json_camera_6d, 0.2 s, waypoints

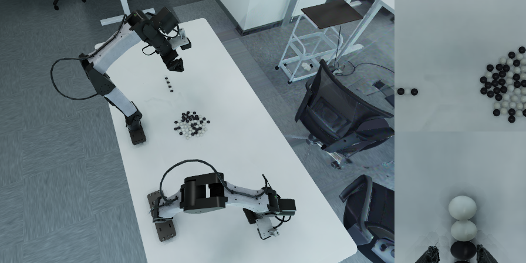R 237 346 914, 4 49 87, -93 33 -15, 26. L -85 -299 946, 42 27 87, 38 82 -44, 94. Camera 994, 0 -49 -87
{"right": {"position": [0.237, 0.346, 0.914], "rotation": [0.361, 0.808, -0.466, -0.932, 0.331, -0.147], "gripper": 0.026}, "left": {"position": [-0.085, -0.299, 0.946], "rotation": [0.826, -0.510, -0.240, 0.376, 0.816, -0.438], "gripper": 0.094}}

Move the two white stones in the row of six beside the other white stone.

{"right": {"position": [0.246, 0.349, 0.894], "rotation": [0.345, 0.806, -0.480, -0.936, 0.334, -0.112], "gripper": 0.026}, "left": {"position": [-0.085, -0.299, 0.946], "rotation": [0.826, -0.510, -0.240, 0.377, 0.816, -0.439], "gripper": 0.094}}
